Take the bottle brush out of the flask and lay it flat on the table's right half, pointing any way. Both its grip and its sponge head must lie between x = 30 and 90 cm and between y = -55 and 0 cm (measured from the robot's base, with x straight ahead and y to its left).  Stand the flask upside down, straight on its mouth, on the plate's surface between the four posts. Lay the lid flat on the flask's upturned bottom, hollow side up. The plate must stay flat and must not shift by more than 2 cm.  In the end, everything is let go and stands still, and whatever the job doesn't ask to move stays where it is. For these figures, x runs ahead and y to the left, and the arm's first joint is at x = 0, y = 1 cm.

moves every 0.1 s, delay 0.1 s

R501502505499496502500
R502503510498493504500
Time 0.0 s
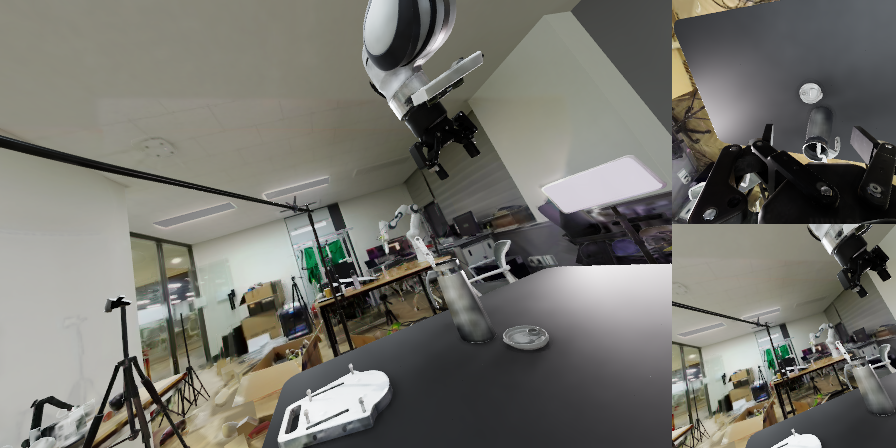C487 R585474350531593518405530506084e587387223

R504507522496484510500
R505511533495477515500
R506514542495472518495
R506515548496470519495
R505516551498469519493
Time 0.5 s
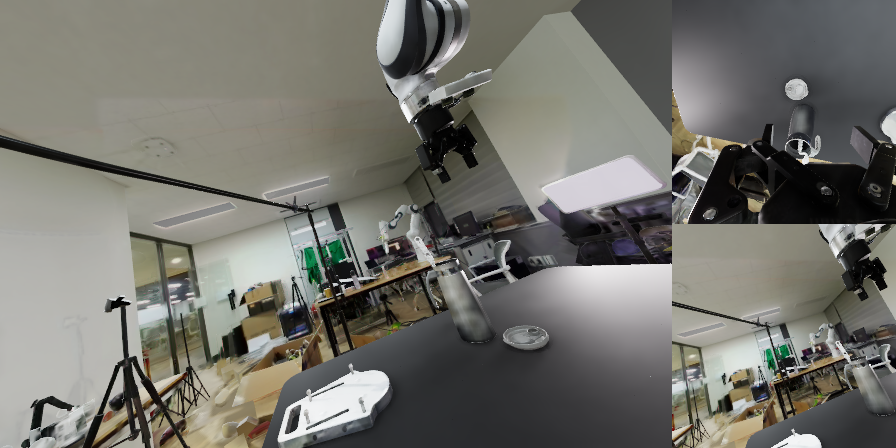C487 R587478357515597518403518483082e591386229

R504516553500469519500
R504516554504470519500
R504516554507471519500
R505516554510472518500
R506516554513474518500
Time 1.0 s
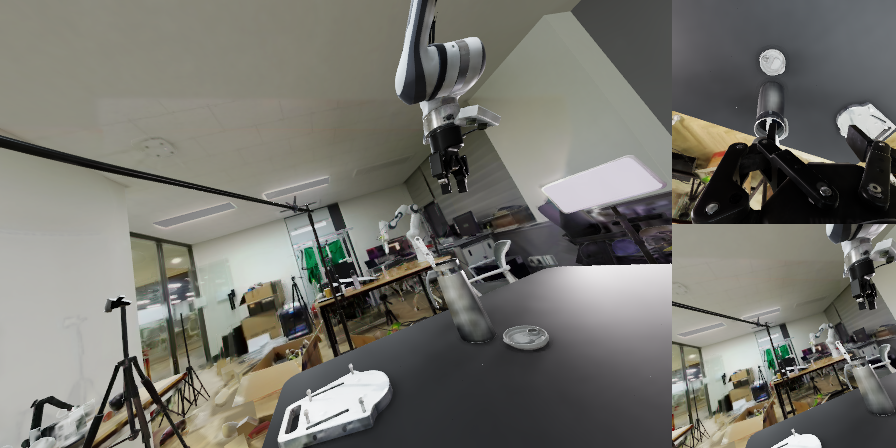C487 R590484373483597520414496449077e596384246

R507516555516475518494
R508517556519477518494
R509517556522478519494
R508518554523479519500
R508516551523481519500
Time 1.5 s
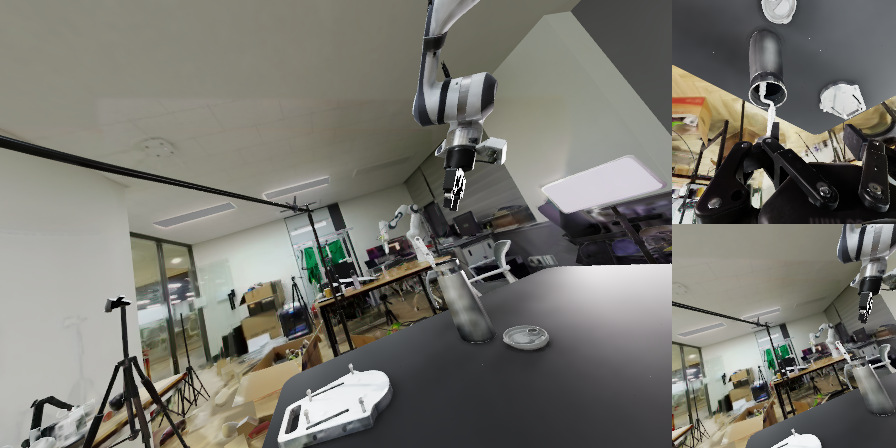C487 R592491389453583530435490425070e598387265

R510514548523483518500
R509510540519487514500
R508505532515490511500
R504500522510494507500
R501495515507496505500
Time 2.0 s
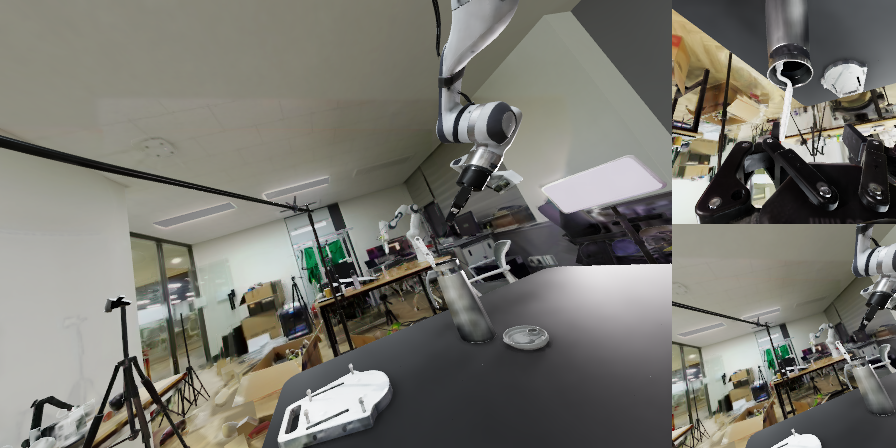C487 R595498401434566536450497414069e601393282

R499492510505498503500
R499491507504498502500
R499491506503499502500
R499492505503499502500
R500494504502499502500
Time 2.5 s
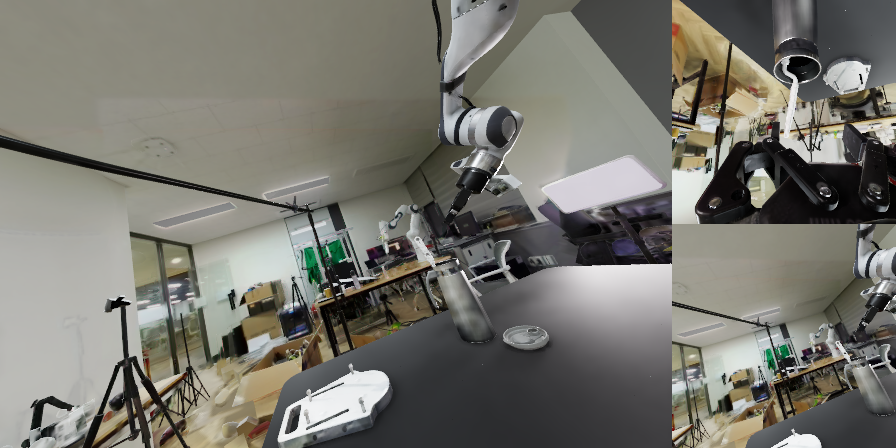C487 R595497404432563537452499413069e601395284

R501497502
hold
hold
hold
hold
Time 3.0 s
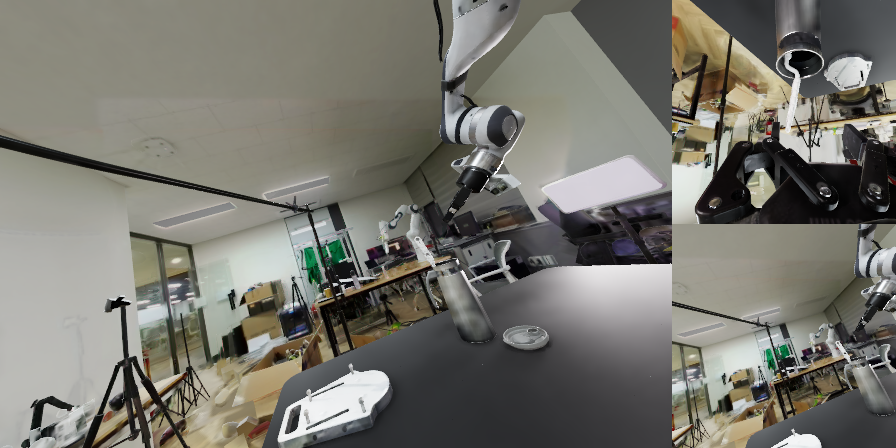C487 R595496404431562538452500412069e602395284

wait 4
R494505504498502501500
R489510509497504502500
R478521518493507504492
R469531527489510505492
R466537531487511504489
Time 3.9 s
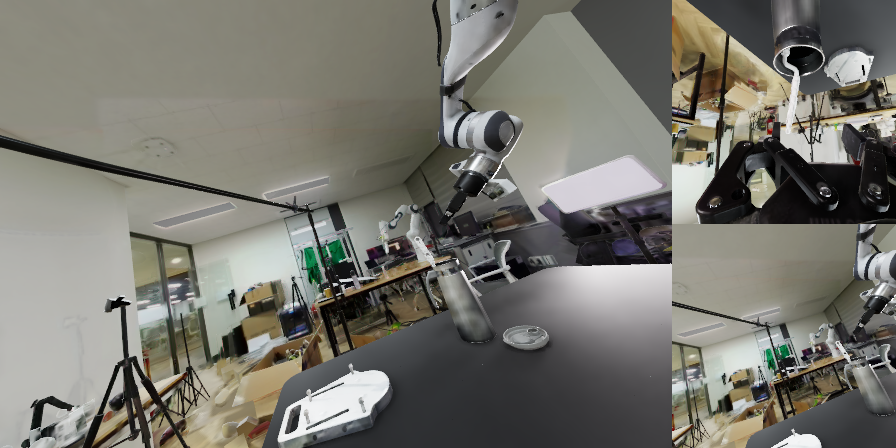C487 R591498406429560538450496413065e601397287

R465539533488511503495
R470535529491509501490
R475530525493507500494
R482523520495505499491
R486518517497504499500
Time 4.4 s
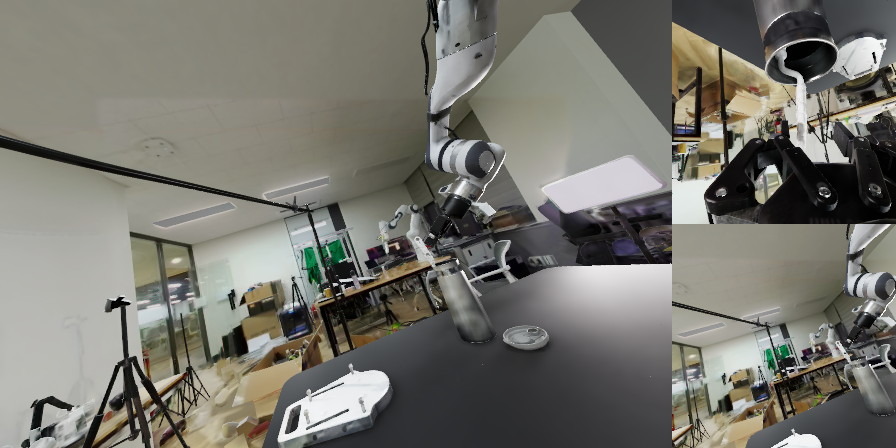C487 R578510415429560537444484419051e598403297

R491512513498504498495
R494509510498504498500
R497506507499503498500
R498504505499503498500
R500503504499503497460
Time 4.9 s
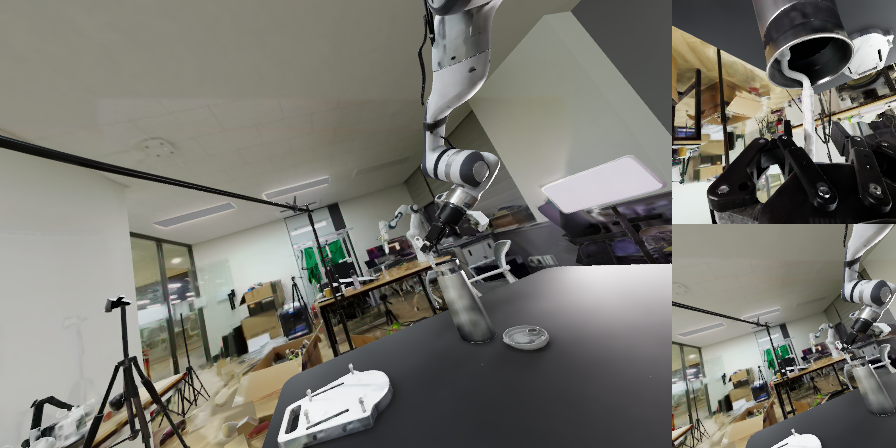C487 R575514418429560537444482419046e598406300

R500503504499503497460
R500503503499503497460
R499503503498503497466
R500502504498502498475
R501501505499501499484
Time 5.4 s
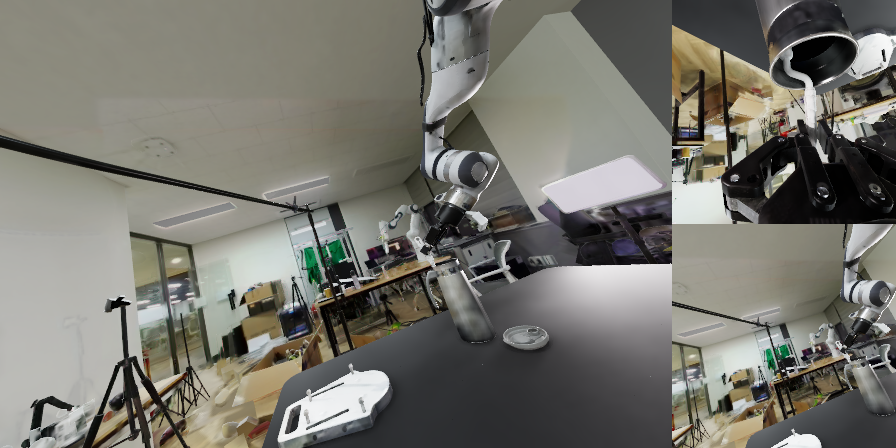C487 R575514419430561538442483420016e597407300

R504489506499501499484
R506478507499500499484
R506458506
R506441503
R503426503
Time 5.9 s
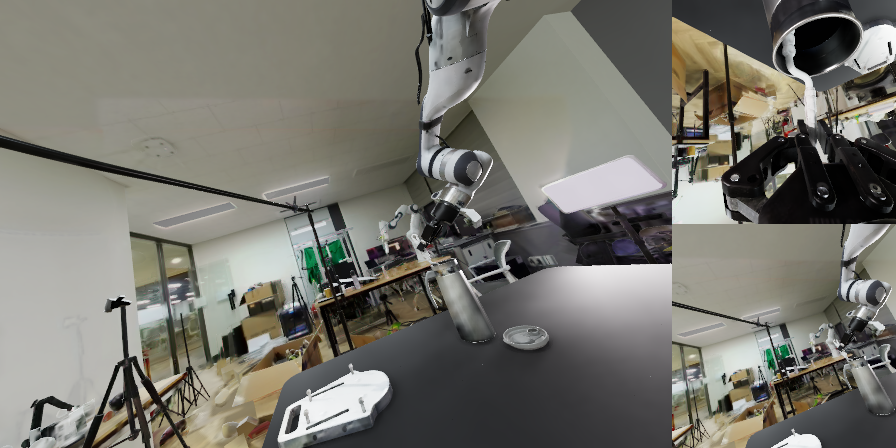C487 R575509423431561539440483422016e597406299

R501416504
R499413506
R498414508498498499490
R499416505498498499490
R500418502498497499490
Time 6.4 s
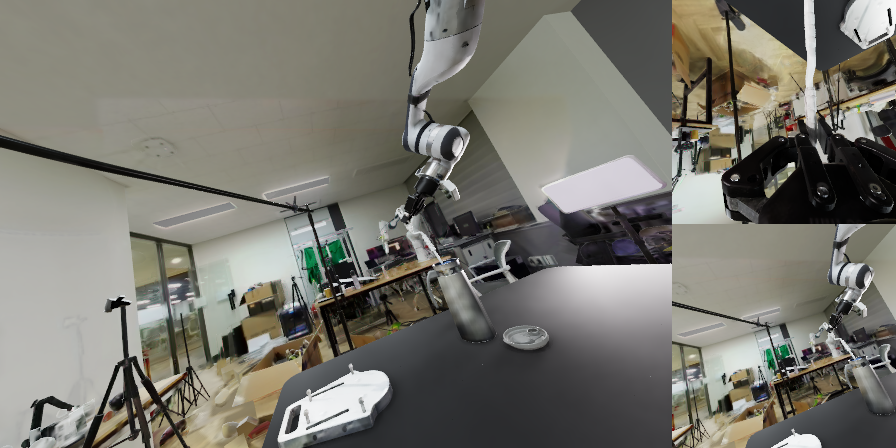C487 R574479430431560541440484422016e597400293

R501420497497497499490
R503422493497497498490
R505439490497498498490
R506455489497498498490
R507477488496498498490
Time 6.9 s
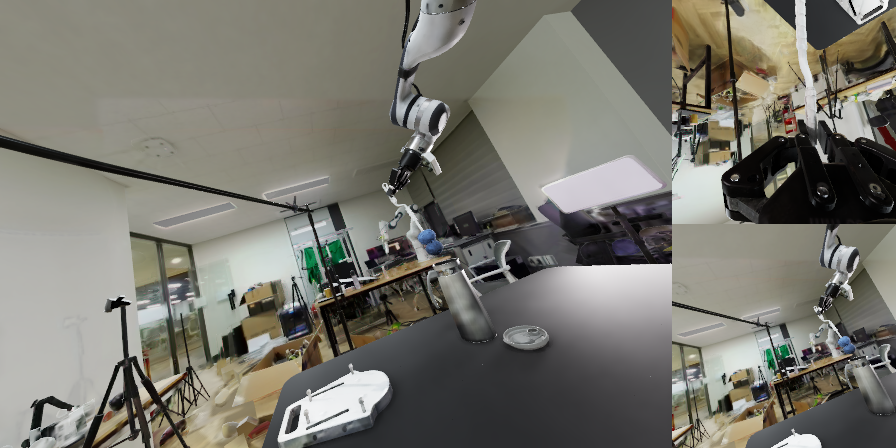C487 R572450432431559541440484422016e597397288

R508492489496498498490
R508501489496498498490
R508503489496498498490
R508503489496498498490
R508503489497498498490
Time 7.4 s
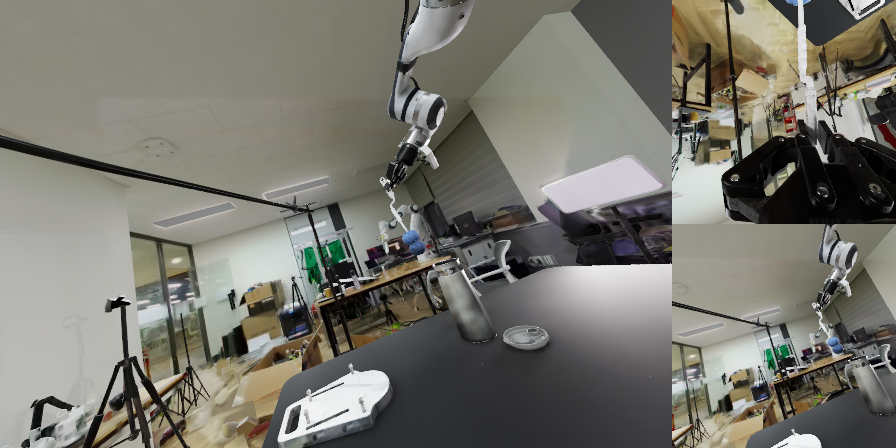C487 R572446432431560541440484422016e597397288

R507501491498498498490
R504499494
R501497496
R499497497
R498498498
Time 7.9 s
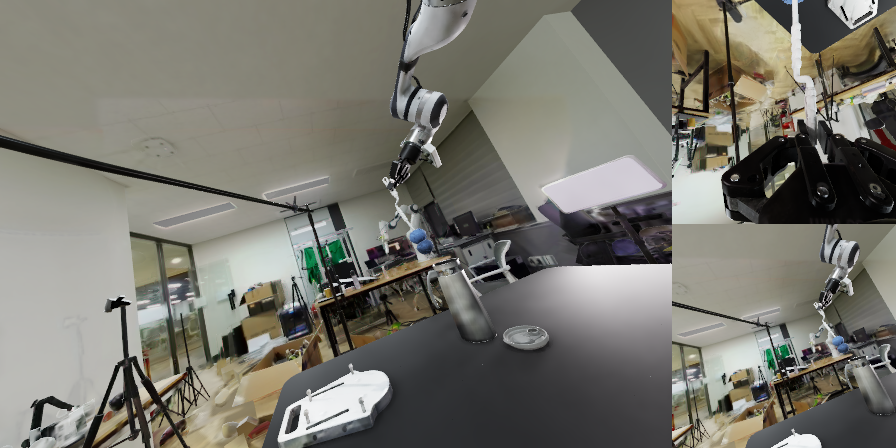C487 R574446430431562538441483421016e598397287

hold
hold
hold
R499502500
hold
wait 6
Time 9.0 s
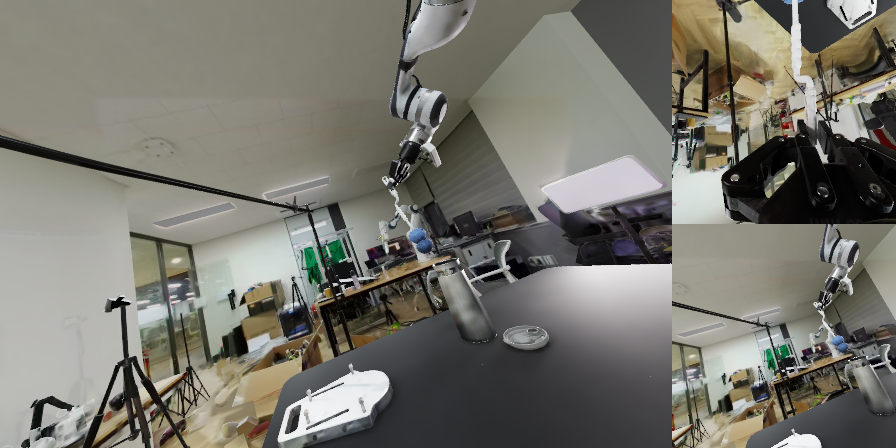C487 R574446429431562538441483421016e598396287

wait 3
R505502493499499497490
R510506485499498495490
R523514463496496487490
R535519444495494482490
R545524426493492477490
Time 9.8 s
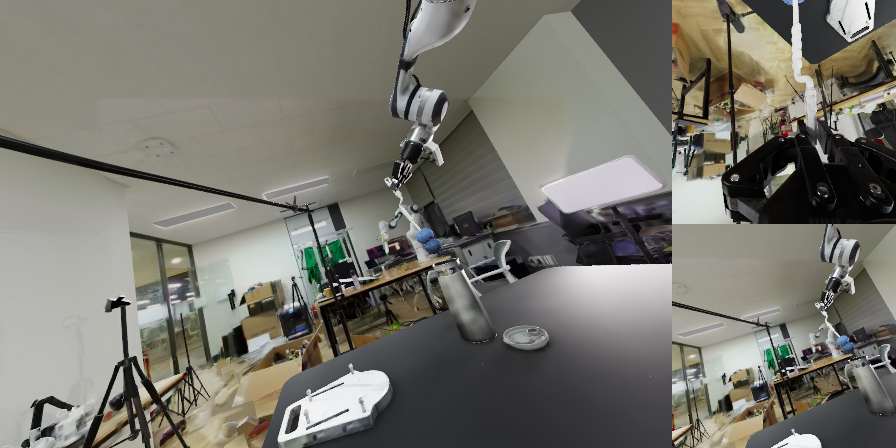C487 R577450426436568535442486420016e598395285

R548525416493490475490
R547531413493489475490
R544536414493489475490
R541544419493489476490
R539550425494489476490
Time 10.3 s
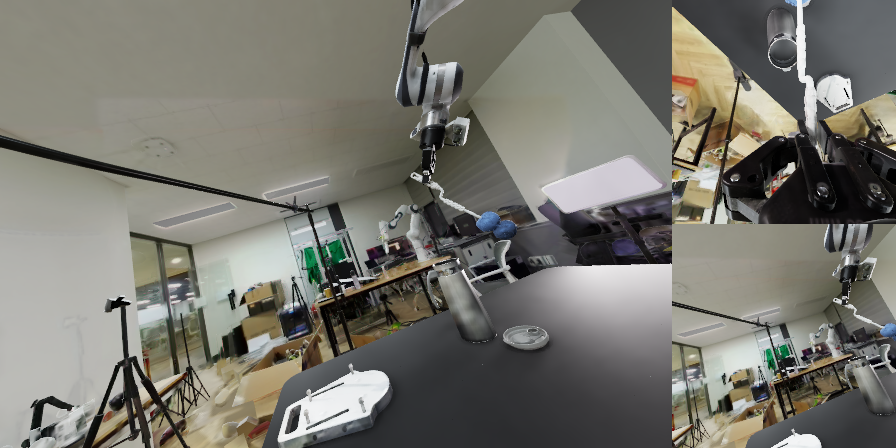C487 R595462399459589520448495415016e598388269

R537557434495489477490
R534561440496489477490
R531567446496490478490
R528571451496490479490
R525576456496491480490
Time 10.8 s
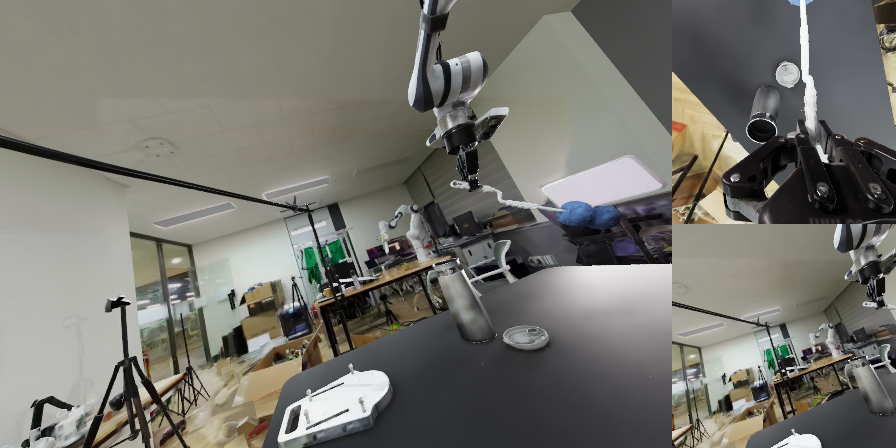C487 R609485375486599506458500409016e598385259

R524579460496492480490
R523582463497493481490
R524584467496493481490
R525587469496493481490
R526588471495494481490
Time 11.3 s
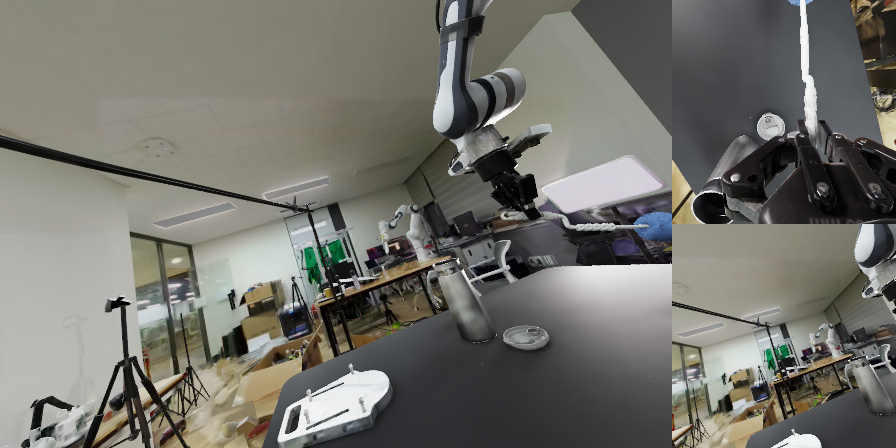C487 R618515358512599498470502405016e598386261

R526589473495494481490
R526590474495494482490
R527590477496495482490
R528591479496495483490
R525585491496496485490
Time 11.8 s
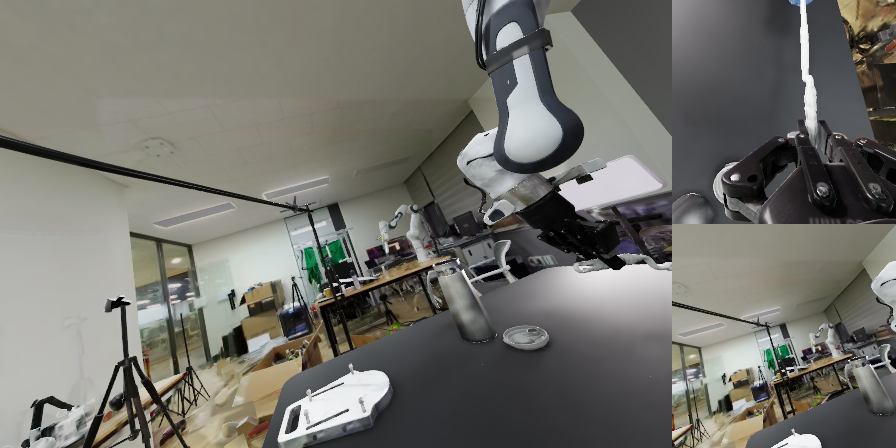C487 R626547344537593494481501402016e598393280

R523579505497497487490
R521567527499498491490
R520559543501499493490
R520548551502500496490
R519540553502500497490
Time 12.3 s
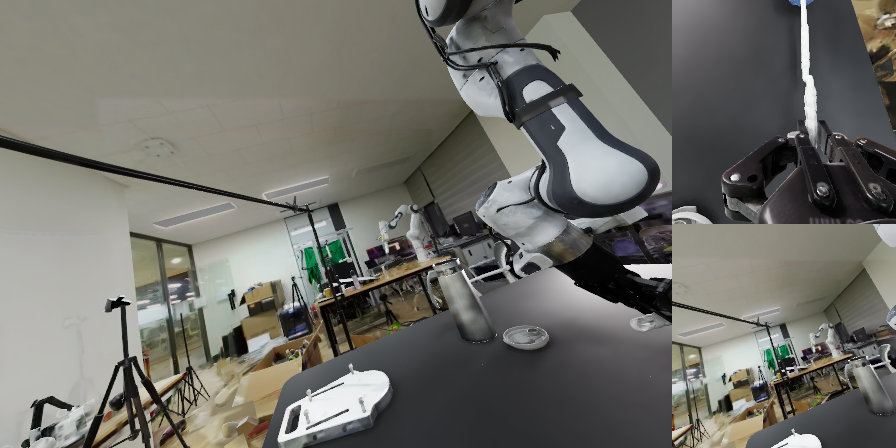C487 R630571342547588491485498401016e594409302

R517530551502501498490
R514523548
R512517538
R512513529
R510510518
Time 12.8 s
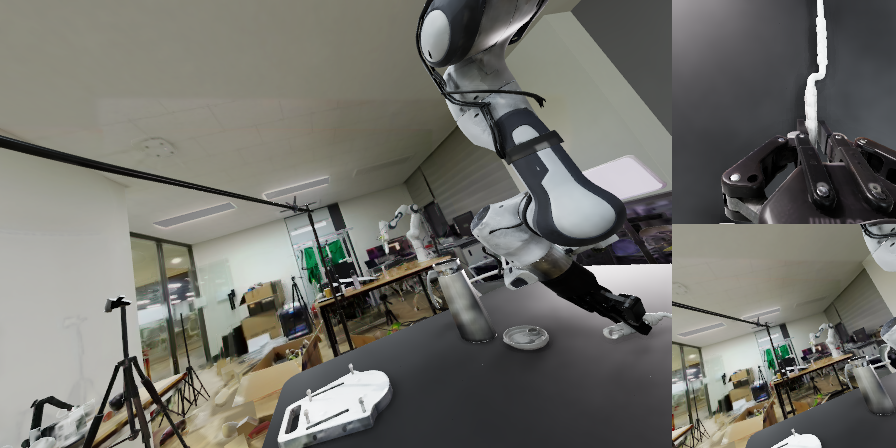C487 R633579357549587494486501401016e594419311

R509508511
R509506507
R508505506
R508505506
R507504505
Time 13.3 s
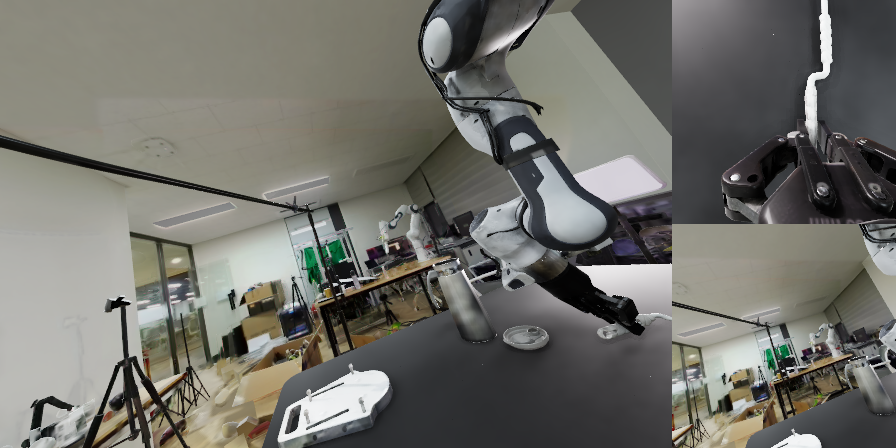C487 R634580359549587493485501401016e595421312

R505504504
R503503502
hold
hold
R499499499
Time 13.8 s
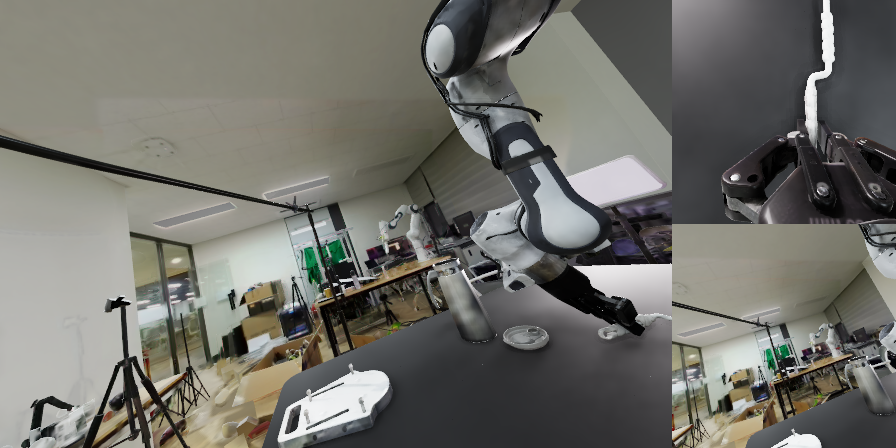C487 R635581361549587492484500401016e596423314

R499498499
R499498499
R499498499
R499498499
R499498499
R499498499
R499498499
R499498499500500500531
R499498499500500500531
R499498499500500500530
R499498499500500500522
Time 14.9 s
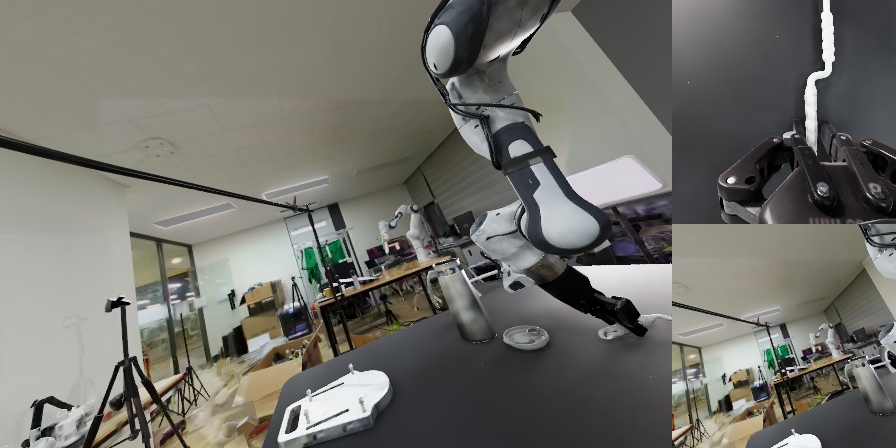C487 R635582361549587492484500401028e596423313

R498489499500500500514
R496480499500500500505
R490463500500499499500
R485449500499498497500
R475442502498493492500
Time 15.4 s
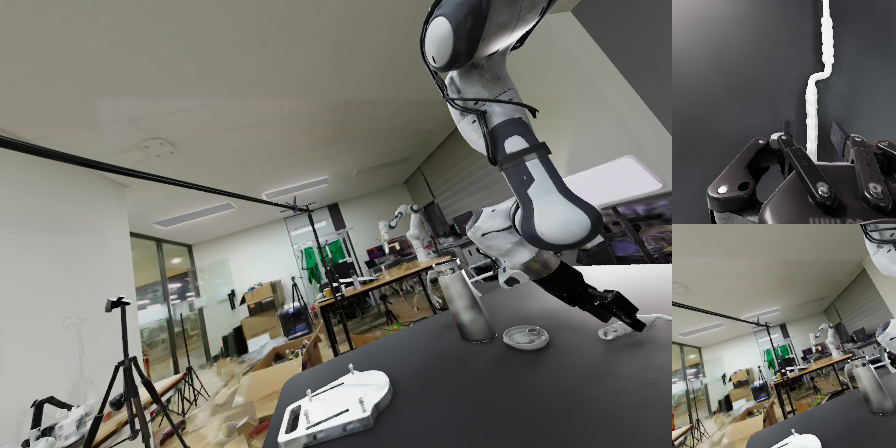C487 R634577362550586492485500401046e595420311

R467439503497489488500
R455443505495482481495
R447448508494477476495
R442455513495473473493
R441461518497471471500
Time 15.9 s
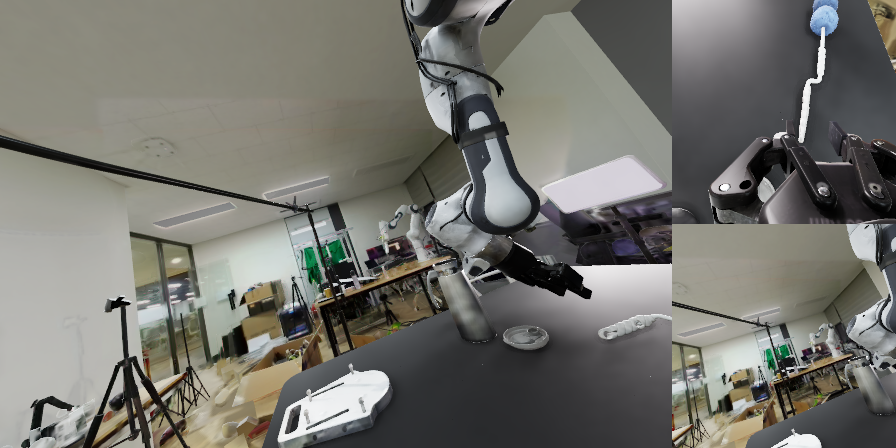C487 R619557365566575497502495400041e585410302

R440468523501469472494
R439473530504468473500
R436480535508468474495
R433486538510467476500
R434496541513467478500
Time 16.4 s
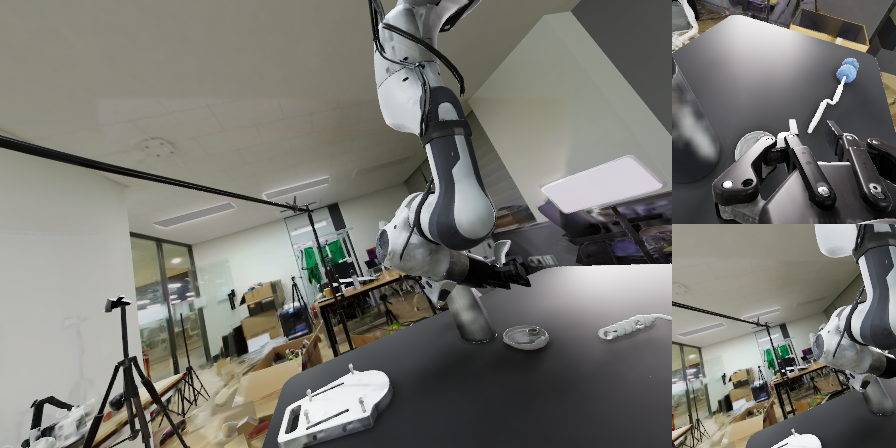C487 R594544370583550526537486408034e567410296

R435502543515466480500
R441509546518466483500
R445514548521466486500
R452519550524467490495
R457523551526466493495
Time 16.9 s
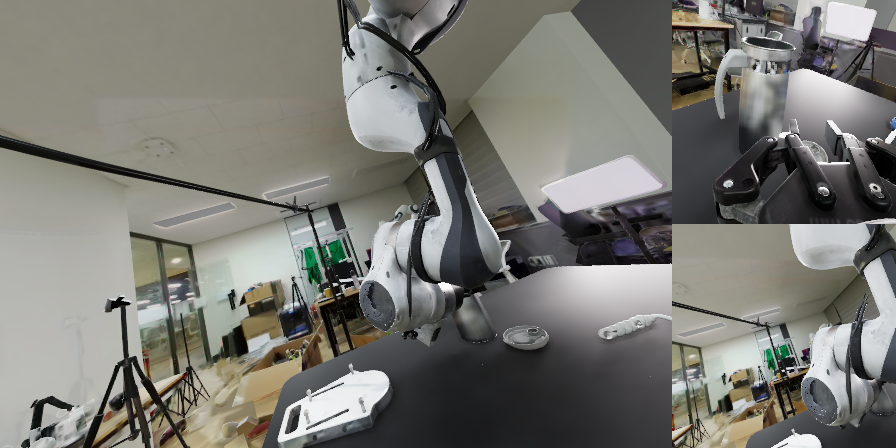C487 R572542381572523565569487429033e553419294

R462525549525469495495
R466525545523471497500
R471522536518477498500
R476519529514481499500
R482514521509487500500
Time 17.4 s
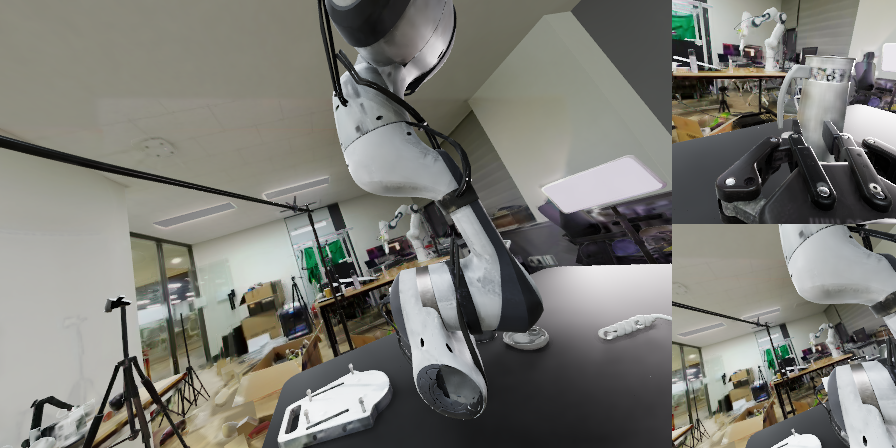C487 R562547394548499588587496452027e543434297

R486510515506491501500
R489507512504493502500
R491506510503494502500
R492507509503494502500
R493507508502494502500
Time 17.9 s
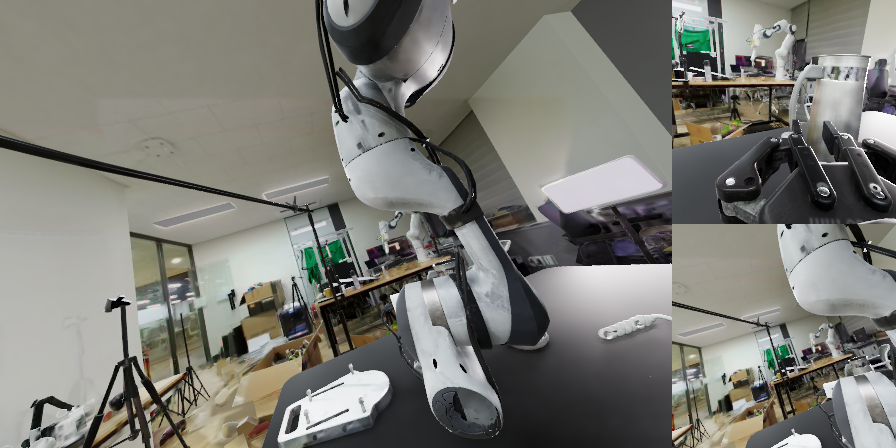C487 R559548397543494590590498456027e540439297

R494508506502495501500
R496507504501497501500
R498505502
R499502501
hold
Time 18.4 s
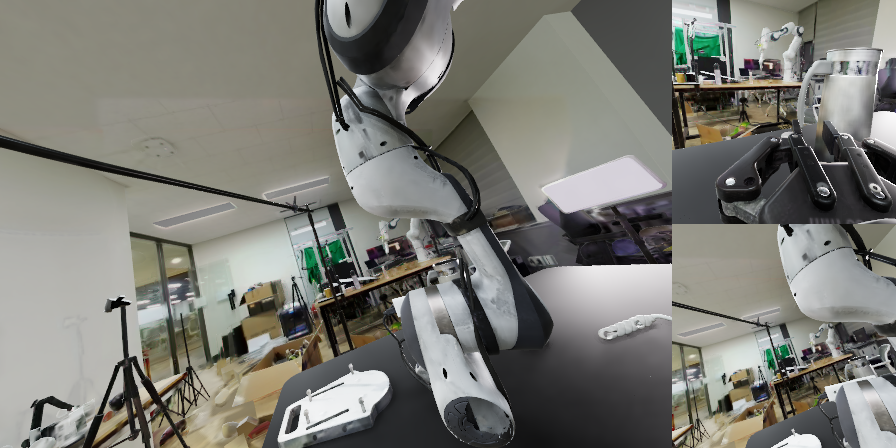C487 R558550398539492592592500461027e539441297

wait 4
R504500507
R507501514
R513504528
R519508540
R521510543
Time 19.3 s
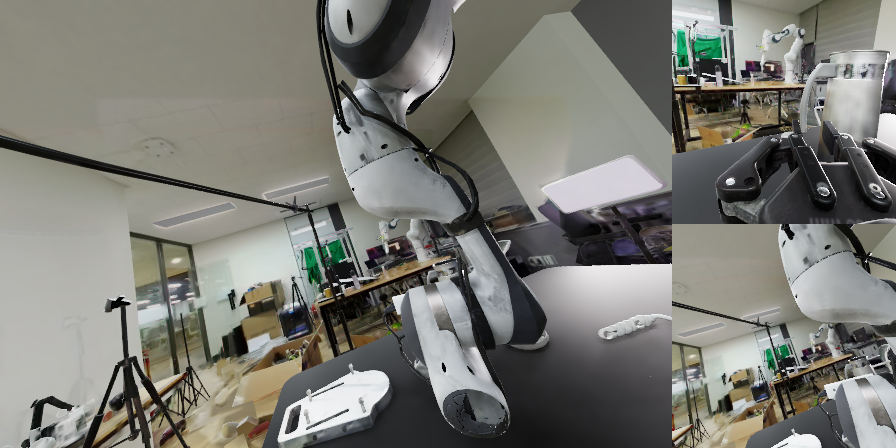C487 R559549402538492592592500461027e540442298

R521511541498500500500
R517511535
R512510530
R509509525
R507508523
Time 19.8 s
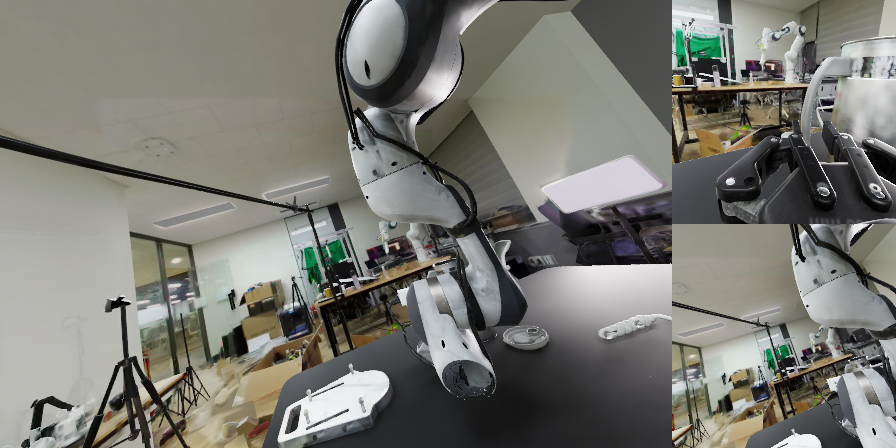C487 R566549415538492592592501462027e544446304

R505508518
R504508514
R503508510
R502507507
R502507505
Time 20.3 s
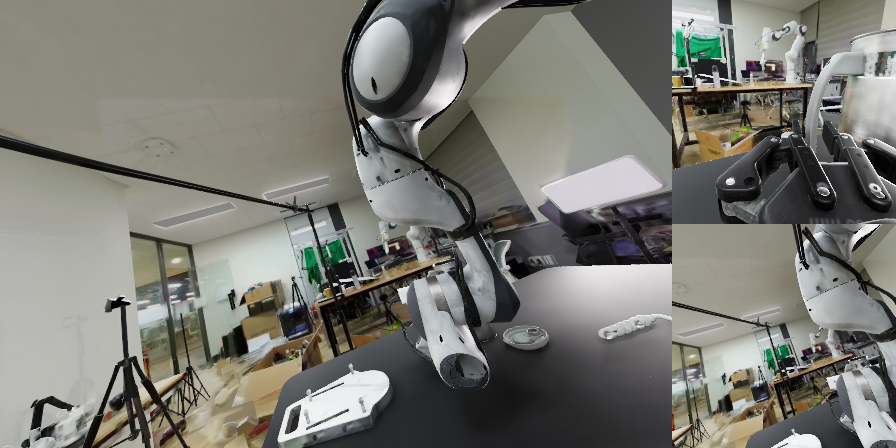C487 R567550420538492592593501462027e546448306

R502507504
R502506504498501499472
R502506504498501499472
R502505504498501499475
R502504502499501499484
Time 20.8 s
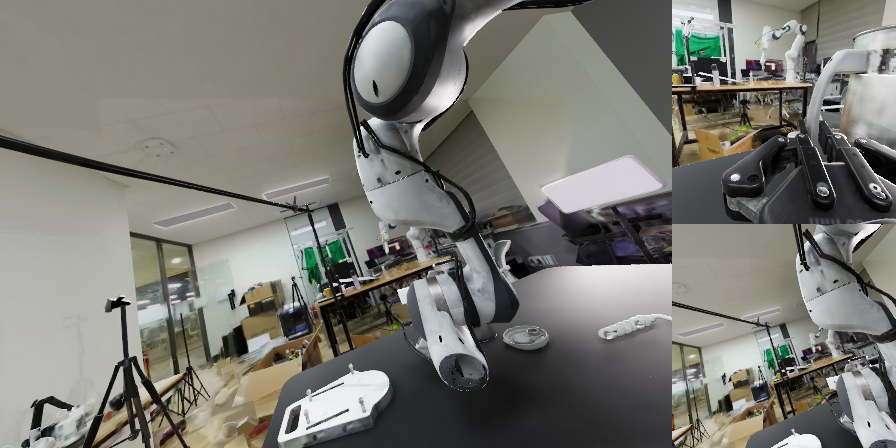C487 R567550421538492592593501462013e546448306

R501504501499501500488
R500504499499501500488
R500500499499501500488
R500496498
R501484498
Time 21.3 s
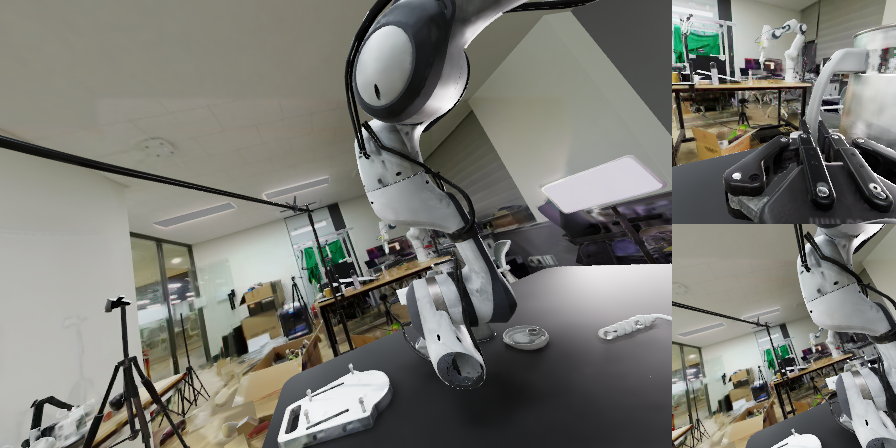C487 R567551422538492592592499461011e547448306

R501473498
R501459498
R501445497
R501442495
R503446493
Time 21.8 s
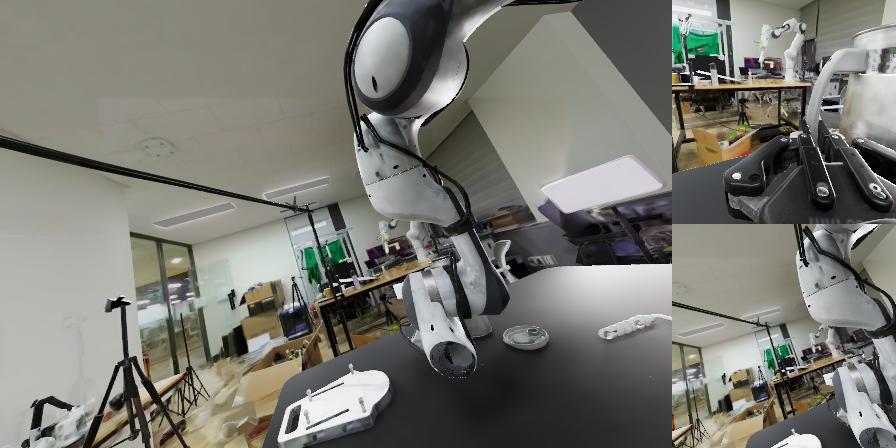C487 R567546423539493592592500461011e547445306

R503458491
R503469489
R503477489
R503480490
R502481491
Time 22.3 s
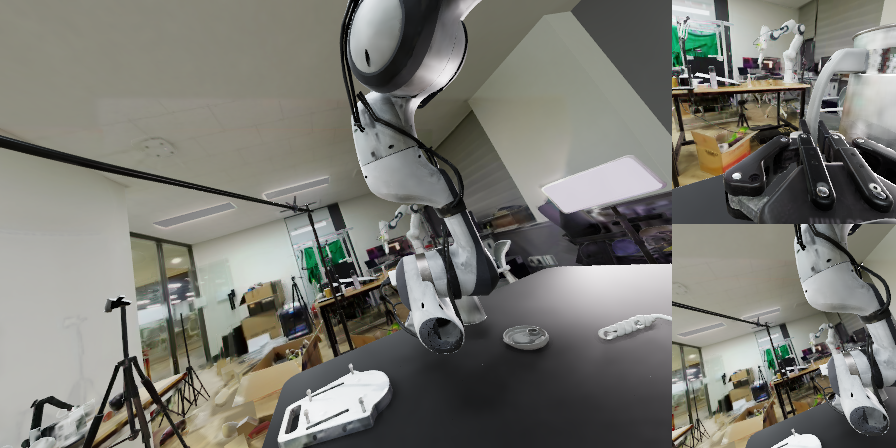C487 R567539423539494592592500460011e549438304

R501480492
R500480493
R500484494
R500490495
R500496496
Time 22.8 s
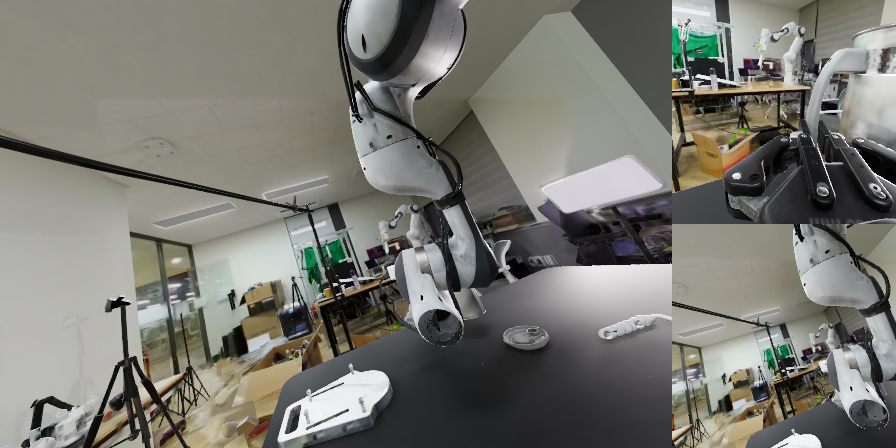C487 R567534422539494592592500461011e549434303

hold
hold
R500501502
R500501503
R500501503
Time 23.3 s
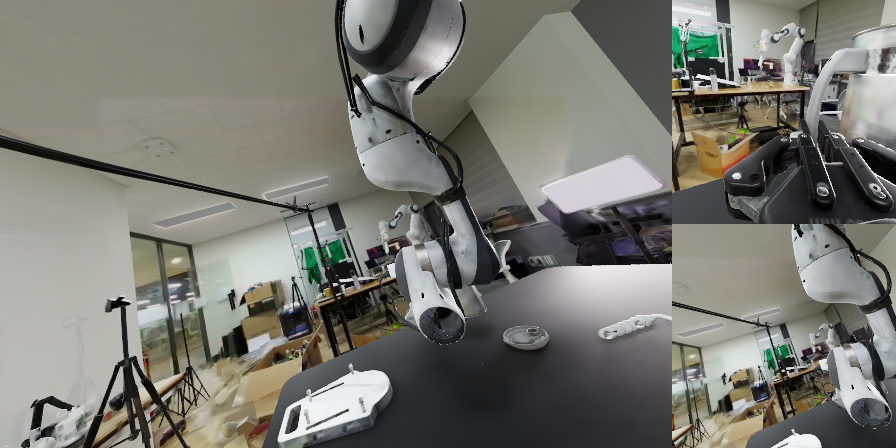C487 R568534421539494592592499461011e549433302

R499502503
R499503503
R499503503
R499503503
R499503503
R499502503
R500502502
R500501502
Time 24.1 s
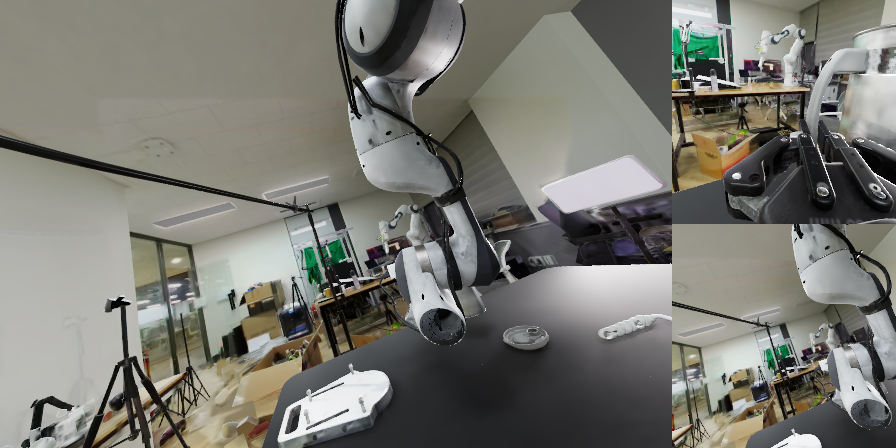C487 R568534421539493592592499461011e549434302

hold
hold
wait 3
R499498499501500503490
R496495498502499506490
R489488494505498514490
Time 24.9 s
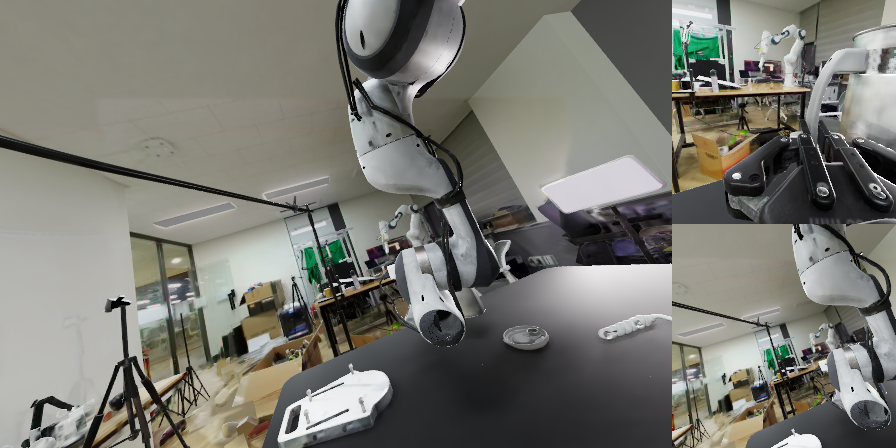C487 R567534421539493592592500461011e549434302

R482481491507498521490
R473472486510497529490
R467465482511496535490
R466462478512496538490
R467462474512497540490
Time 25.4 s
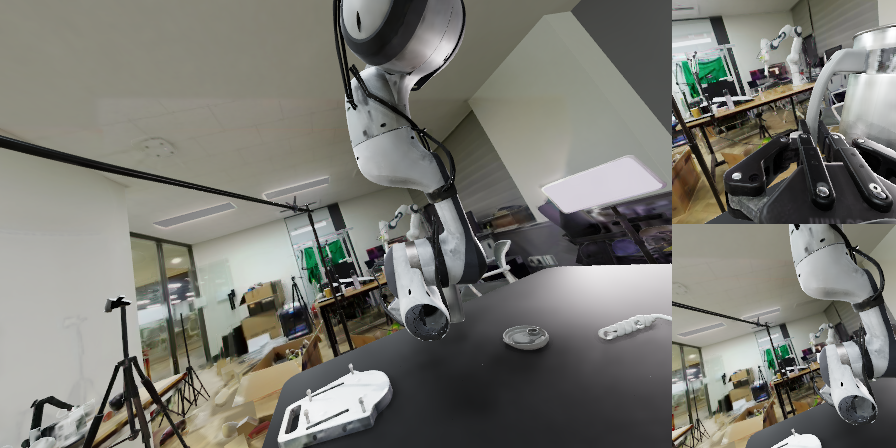C487 R559528421537493593589530467011e549430300

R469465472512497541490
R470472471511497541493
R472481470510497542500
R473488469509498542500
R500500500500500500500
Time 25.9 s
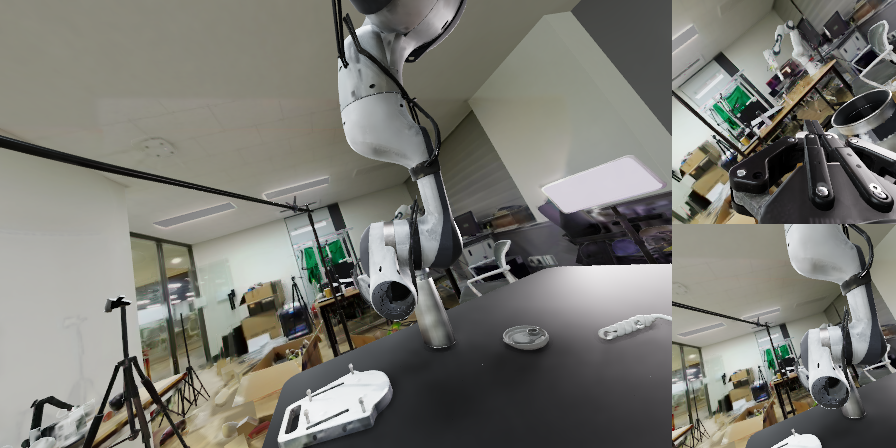C487 R545515417534493594565573482000e552420295

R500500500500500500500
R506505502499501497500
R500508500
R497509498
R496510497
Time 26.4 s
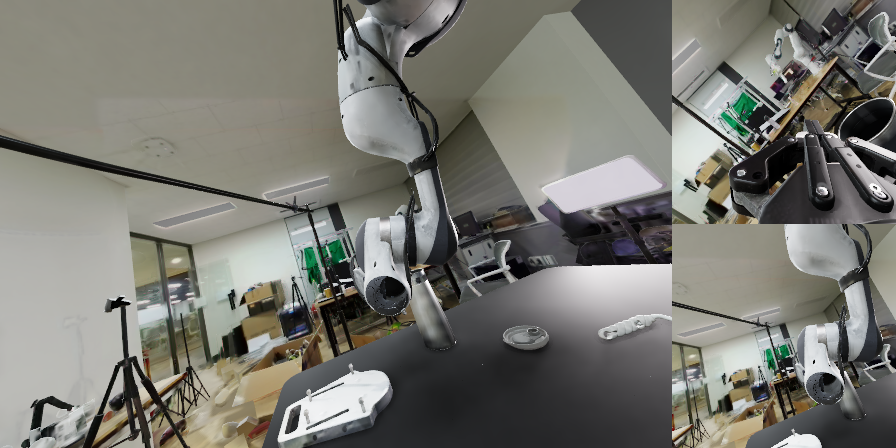C487 R545512417535491593562577485000e552419295

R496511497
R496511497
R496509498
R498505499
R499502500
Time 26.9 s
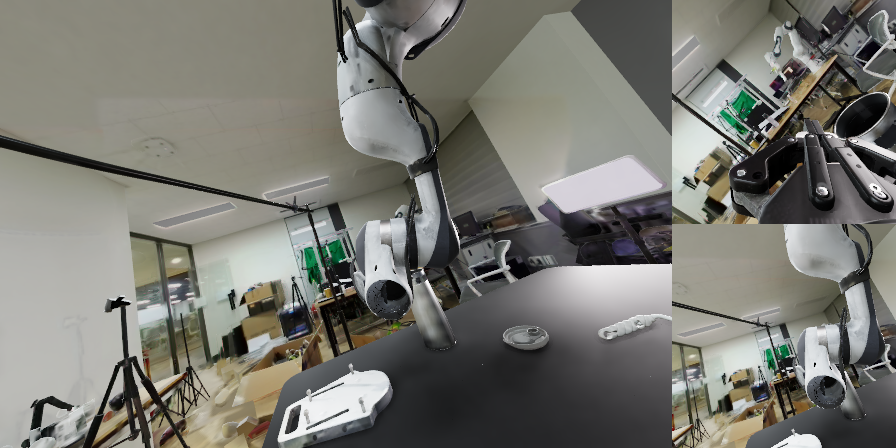C487 R544514417534492594562576484000e552419295

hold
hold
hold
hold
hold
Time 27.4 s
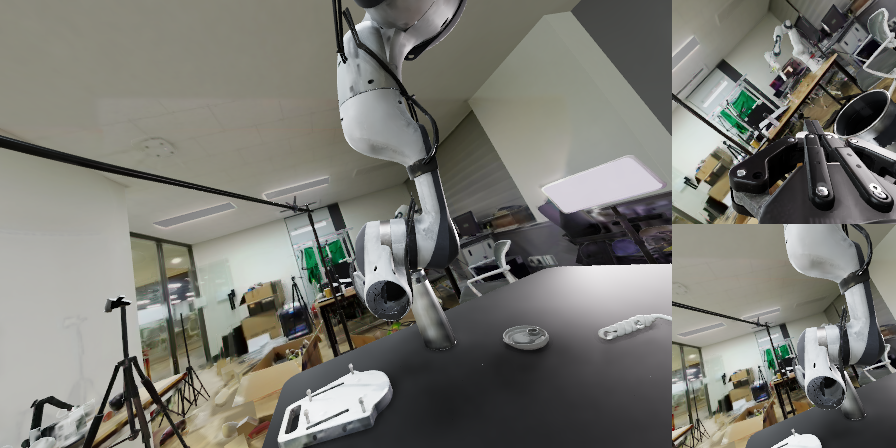C487 R544514417534492594562577484000e552420295

hold
hold
hold
R498503498498500495514
R494507495496501491500
R486518488492502481509
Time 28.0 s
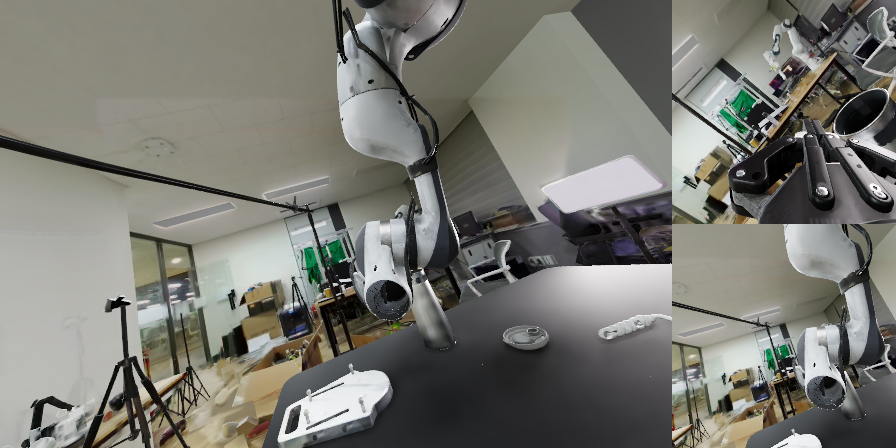C487 R543515417534493594562576484007e551420295

R479528482489503472500
R475540478487504466504
R475548478487505463507
R478554481488506461510
R483558484489506461505
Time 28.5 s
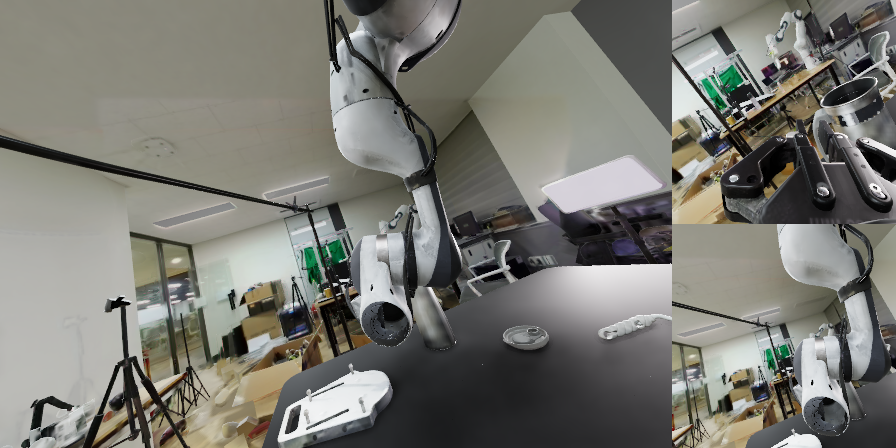C487 R536527411532497595583549473019e547426295

R488561489490506462507
R491561492491506465500
R494549495494506472500
R496536497497505478500
R497519498499505486500
